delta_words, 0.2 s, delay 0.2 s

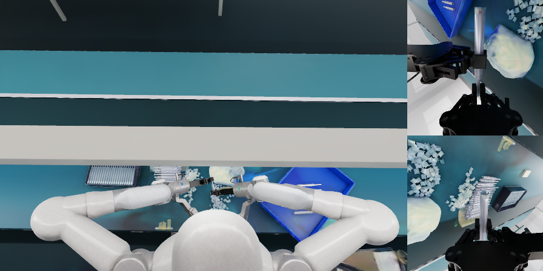R 49 1033 216, -66 74 10, -72 -60 -34, 11. L 32 1015 268, 77 54 34, -60 79 13, 5. Camera 1244, 0 90 43, 100 0 0

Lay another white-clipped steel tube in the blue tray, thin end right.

R away 1 tipaway 0 close 11 L down 1 open 15
